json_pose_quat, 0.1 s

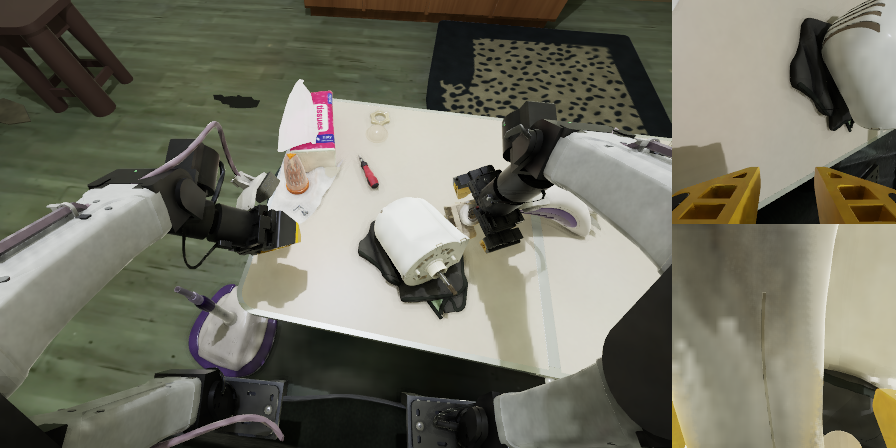R 356 -232 73, 15 2 -99, -92 -36 -15, 93. L 263 113 119, 17 -69 -70, -4 -72 70, 27. Camera 68 3 573, 45 6 -89, 9 -100 -2
{"right": {"position": [0.356, -0.232, 0.073], "rotation": [0.051, -0.824, 0.562, -0.058], "gripper": 0.093}, "left": {"position": [0.263, 0.113, 0.119], "rotation": [0.377, 0.922, 0.011, 0.086], "gripper": 0.027}}

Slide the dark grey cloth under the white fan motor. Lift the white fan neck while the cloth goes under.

{"right": {"position": [0.355, -0.235, 0.073], "rotation": [0.041, -0.829, 0.555, -0.059], "gripper": 0.094}, "left": {"gripper": 0.028}}
